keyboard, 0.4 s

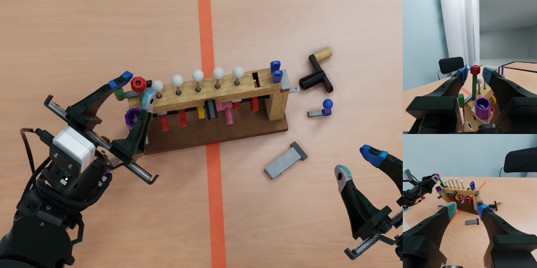R 183 741 193, -61 7 79, 79 19 59, 36. L -78 729 284, 58 -33 74, 80 7 -60, 27. Camera 918, 0 95 30, 100 0 0

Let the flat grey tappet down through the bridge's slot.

R> a27 r29 s47 k16 e7 j18 x17 L> a9 r1 s23 k2 j2
